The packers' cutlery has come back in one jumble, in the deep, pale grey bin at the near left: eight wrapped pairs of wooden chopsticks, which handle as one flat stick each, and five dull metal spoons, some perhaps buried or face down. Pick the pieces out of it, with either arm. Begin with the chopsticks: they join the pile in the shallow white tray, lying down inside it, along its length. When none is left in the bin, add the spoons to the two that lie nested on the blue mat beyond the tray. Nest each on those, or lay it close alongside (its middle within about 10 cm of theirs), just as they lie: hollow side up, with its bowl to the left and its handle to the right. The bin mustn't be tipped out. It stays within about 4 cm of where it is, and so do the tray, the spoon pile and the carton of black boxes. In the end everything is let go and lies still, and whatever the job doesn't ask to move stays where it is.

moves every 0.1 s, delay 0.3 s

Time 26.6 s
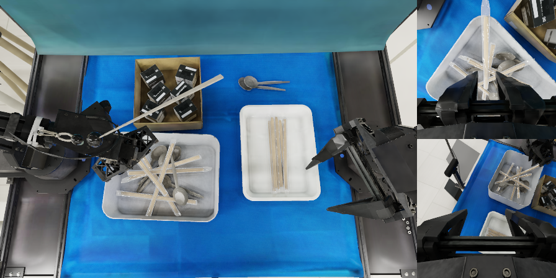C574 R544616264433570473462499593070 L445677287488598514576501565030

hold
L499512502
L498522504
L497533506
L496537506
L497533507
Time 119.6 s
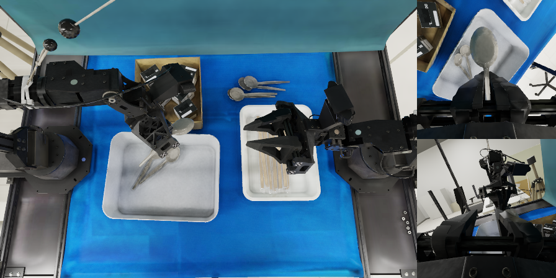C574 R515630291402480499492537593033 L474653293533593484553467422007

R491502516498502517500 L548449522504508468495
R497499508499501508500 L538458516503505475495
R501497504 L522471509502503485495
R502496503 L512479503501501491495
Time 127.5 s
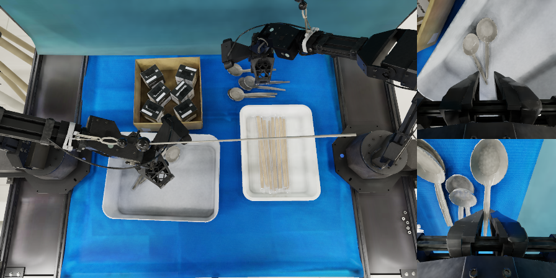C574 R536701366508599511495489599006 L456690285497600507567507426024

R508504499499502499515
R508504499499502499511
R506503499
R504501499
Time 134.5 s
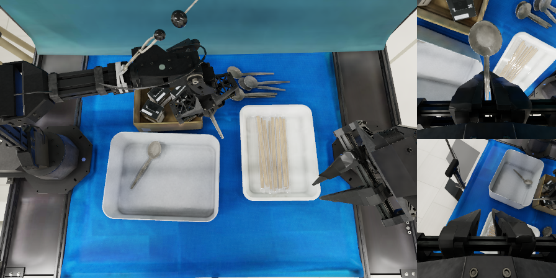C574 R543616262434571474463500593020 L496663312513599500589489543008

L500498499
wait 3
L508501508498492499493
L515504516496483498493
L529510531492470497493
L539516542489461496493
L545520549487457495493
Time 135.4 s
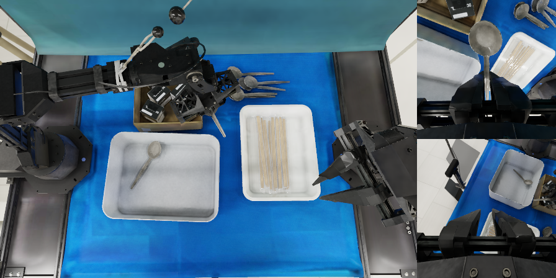C574 R543615262434571474463500593020 L498662313515599500587487548008

L547519551486456494493
L546521548485457493493
L545522543484459493493
L541533535488469492493
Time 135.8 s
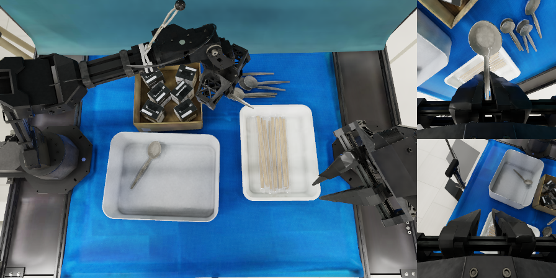C574 R543616262434571474463500593020 L509664325521598496559491580008

L538543527492478492493
L529554514495489495493
L521559504497496498493
L514548499
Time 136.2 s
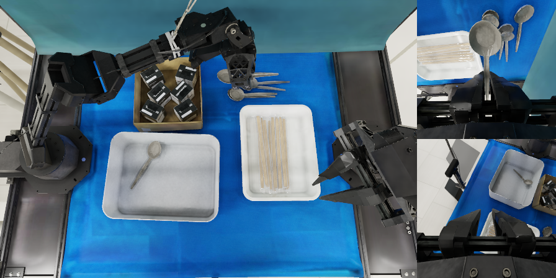C574 R543616262434571474463500593020 L525671341533594494511503599008

L509538497
L506528495
L505527495
L503519494
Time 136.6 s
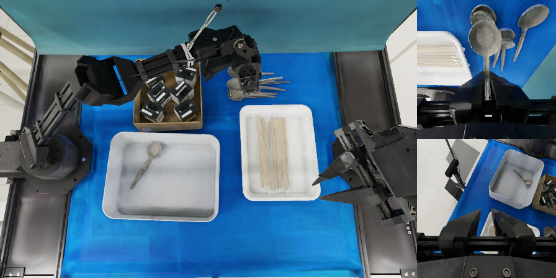C574 R543616262434571474463500593020 L533690346538592494501506600008

L502512494
L501507493
L501506493
L501505493
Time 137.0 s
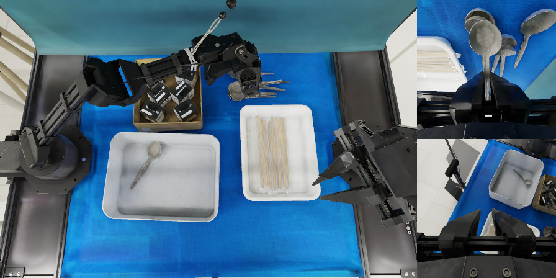C574 R543616262434571474463500593020 L535696347538592495500506600008

L501506493
L501505493
L500505495
L500503497
L499502499
L499502500
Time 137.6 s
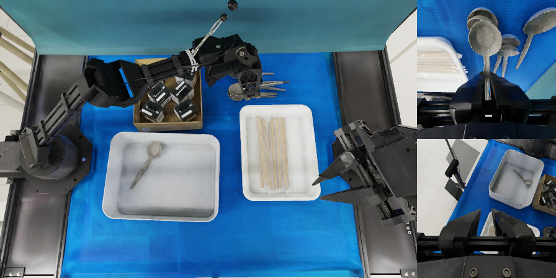C574 R543616262434571474463500593020 L535697346538592494501506600008

L499502500
hold
L500499502
hold
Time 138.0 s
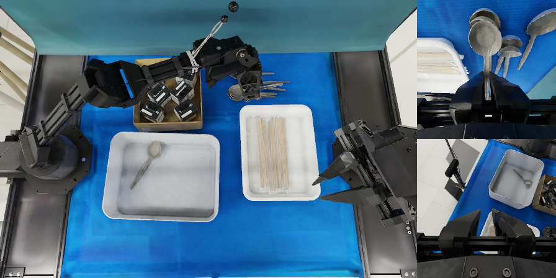C574 R543616262434571474463500593020 L535698345538592493501507600008

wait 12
L500499500500500500514
L500500501501499500513
L500500500501500500510
hold
hold
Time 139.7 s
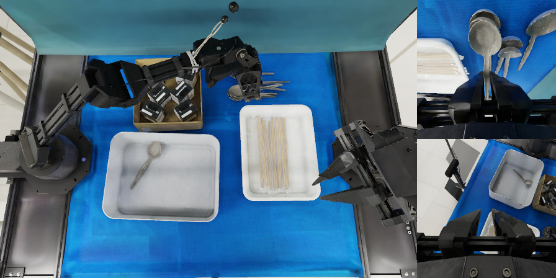C574 R543616262434571474463500593020 L535698345537592493501507600014

hold
hold
L497487500
L494475500
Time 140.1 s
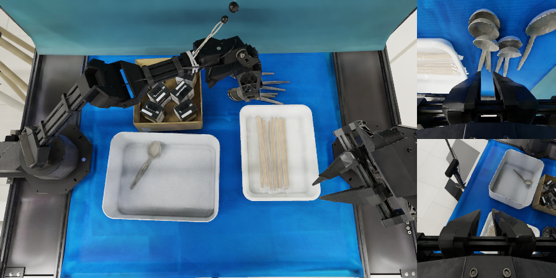C574 R543616262434571474463500593020 L535698345537593494501506600020

L486454498
L479434496
L478444493504514500500
L479465493509529503500
L479485493511537503500
L480490493512540502500
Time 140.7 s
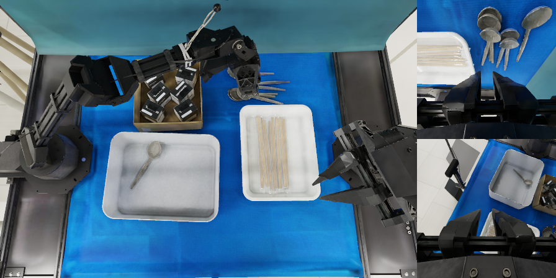C574 R543616262434571474463500593020 L531684343537593493505505600020

L479489490512541501500
L477491488511541501500
L477493485510542501500
L477495484509543501500
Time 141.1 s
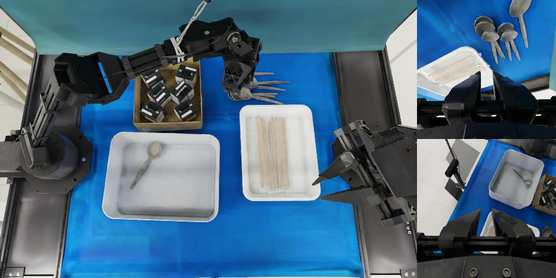C574 R543616262434571474463499593020 L524679339529595490550493587020

L476496483509543500500
L477496482508543500500
L478496482507543499500
L477498482507544500500
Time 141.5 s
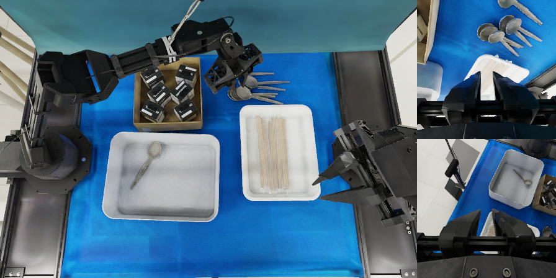C574 R543616262434571474463499593020 L515679335522597488587486547020

L477497482506544499500
L477498482505544499500
L476498483504544499505
L476498483504545498505
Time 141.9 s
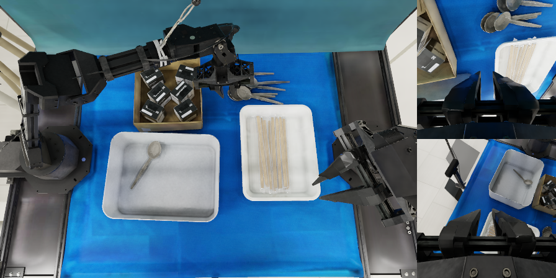C574 R543616262434571474463499593020 L507678330516598486598483492020

L477498483502545498500
L477498483502545498500
L476499483501544498500
L477499482500544497500
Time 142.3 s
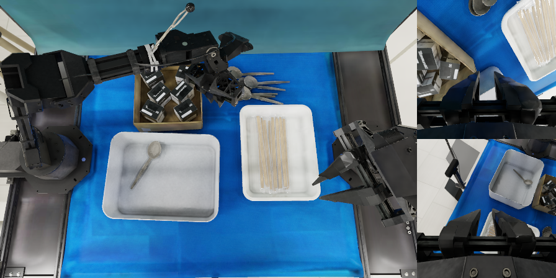C574 R543616262434571474463499593020 L500678324510598484577483439024

L477499482499545496500
L476500483499545497500
L476500483498545497500
L476501482497545497500
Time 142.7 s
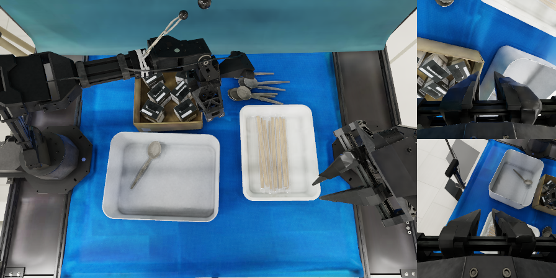C574 R543616262434571474463499593020 L492678319503598482530481407024

L477501482496545496500
L477501483496545496500
L476501482495545496500
L476502482494544497500
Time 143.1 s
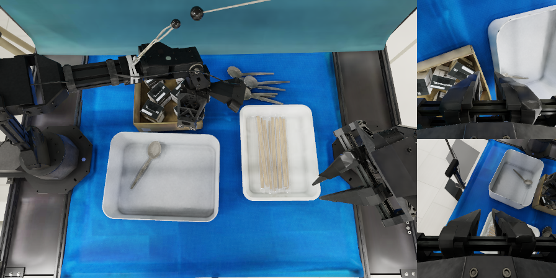C574 R543616262434571474463499593020 L485678313497598479473479406024

L476502483493544497500
L476503482492545497500
L476504483491545497505
L476505483491545497505
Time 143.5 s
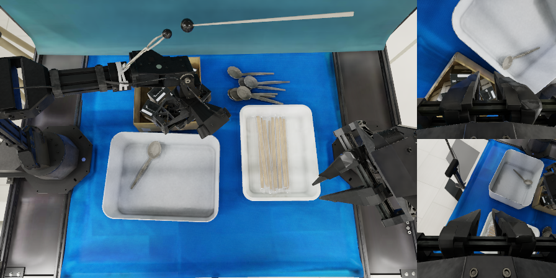C574 R543616262434571474463499593020 L477677308491597477425479438024

L477505484490544497500
L478506483489544497500
L476508483489542497500
L475510482490540497500
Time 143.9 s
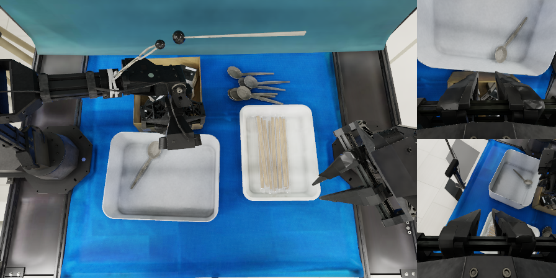C574 R543616262434571474463499593020 L470677302484596476402481492029

L465522475493524499500
L456535468497510501500
L460536471498503502500
L468531477498502503500
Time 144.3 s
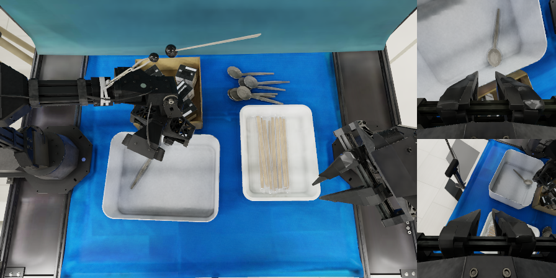C574 R543616262434571474463499593020 L462679296477594475410489542029

L481520488499500503500
L489512494499500503500
L493507496499500503500
L495506497499500503500
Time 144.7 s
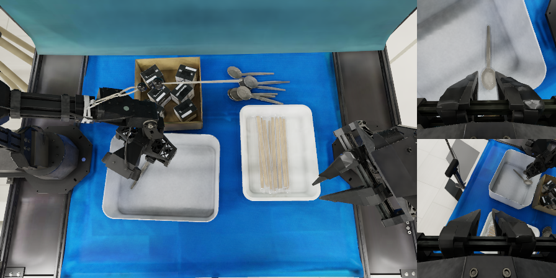C574 R543616262434571474463499593020 L451689288477594475413491548029

L495506497499500503500
L494506497499500503500
L495505498499500503500
L498504499
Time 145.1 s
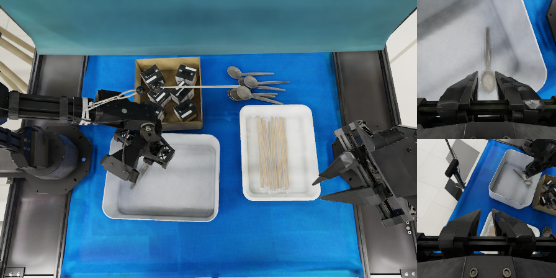C574 R543616262434571474463499593020 L450690287477594475413491548029

L498503499
L498501500
hold
hold
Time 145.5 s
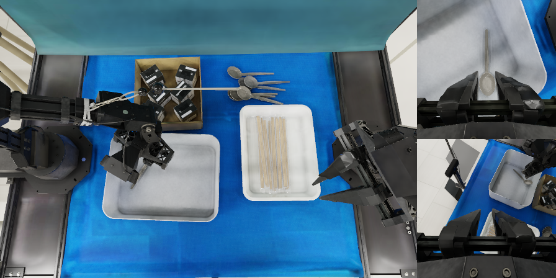C574 R543616262434571474463499593020 L450691286475594475413490548029

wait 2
L497508498
L493518496
L490528493
L487533491
L488531492
L491527492
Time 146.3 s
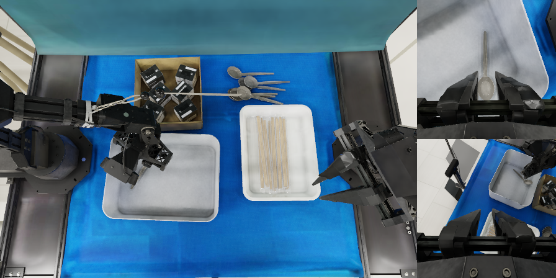C574 R543616262434571474463499593020 L447695285474593474413489547029

L494522494
L495518495
L497514497
L498512499
